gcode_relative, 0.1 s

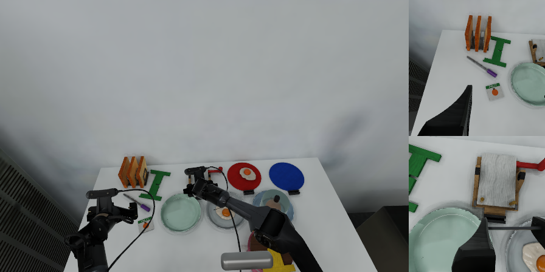R 419 73 103, 51 4 -86, 12 -99 2, 61. L 266 351 263, 71 4 -71, 5 -100 -1, 99. Camera -101 59 959, 70 -2 -71, -5 -100 -2

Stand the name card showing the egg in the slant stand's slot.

T1 G91 G1 X1.5 Y0.6 Z-5.1 A0.0 B0.3 C-0.6 S20.2
T2 G91 G1 X0.0 Y0.0 Z0.0 A0.1 B-0.3 C0.3 S98.7
